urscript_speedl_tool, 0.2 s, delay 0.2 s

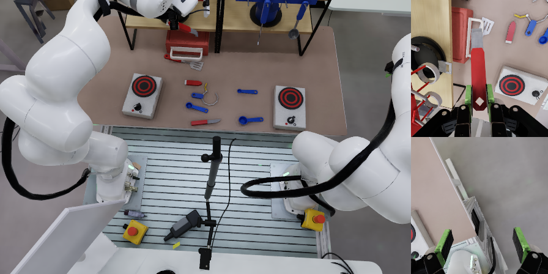R 711 881 569, 10 97 24, 92 0 -40, 87. L -103 806 751, 0 97 24, 9 24 -97, 22. Camera 1130, 1 93 36, 100 -1 0

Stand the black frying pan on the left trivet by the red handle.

speedl(in_tool([0.000, 0.000, 0.000, 0.00, 0.00, 0.00]), a=5) # right
rq_move(1) # right
speedl(in_tool([0.039, -0.031, -0.006, 0.20, -0.09, 1.19]), a=5) # left
rq_move(255) # left
